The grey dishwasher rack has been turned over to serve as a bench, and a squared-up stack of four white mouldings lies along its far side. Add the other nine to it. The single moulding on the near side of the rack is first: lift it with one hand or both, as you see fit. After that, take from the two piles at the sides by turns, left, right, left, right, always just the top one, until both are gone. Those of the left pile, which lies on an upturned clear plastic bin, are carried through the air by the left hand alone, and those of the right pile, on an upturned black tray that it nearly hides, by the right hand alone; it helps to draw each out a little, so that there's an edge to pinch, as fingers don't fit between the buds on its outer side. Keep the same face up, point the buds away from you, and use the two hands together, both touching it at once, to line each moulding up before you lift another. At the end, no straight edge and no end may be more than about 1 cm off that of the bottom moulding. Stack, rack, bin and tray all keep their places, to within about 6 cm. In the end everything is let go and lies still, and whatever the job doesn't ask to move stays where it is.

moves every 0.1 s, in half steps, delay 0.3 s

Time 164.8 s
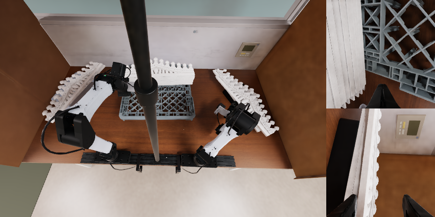C561 R620698363542506590505400505046 L451672378512585552503552414000

R500488426502488498500
R500488428502486498500
R498492430502486500500
R498496430502486500500
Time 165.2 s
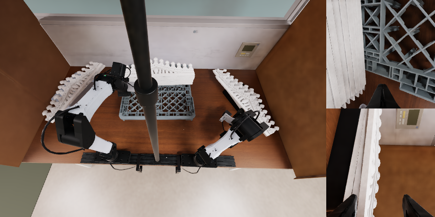C561 R626699351543506590505400504046 L451672378512585552503552414000

R499496434502486500500
R503498434502486500500
R509498435504486498500
R511500439506486496500
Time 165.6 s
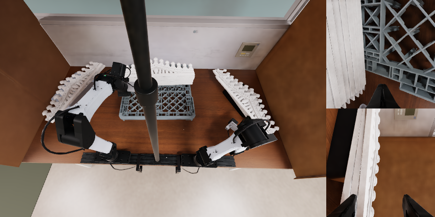C561 R631698337543505590506400503046 L451672378512585552503552414000

R511508439506486500500
R511510437506486500500
R513506437506488500500
R513508437508488499500
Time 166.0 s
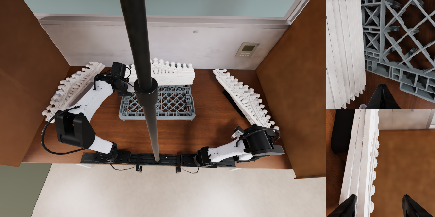C561 R636699325542503590505400500046 L451672378512585552503552414000

R515510437508488499500
R513512443508488501500
R518514474504490504500
R523518506501490508500
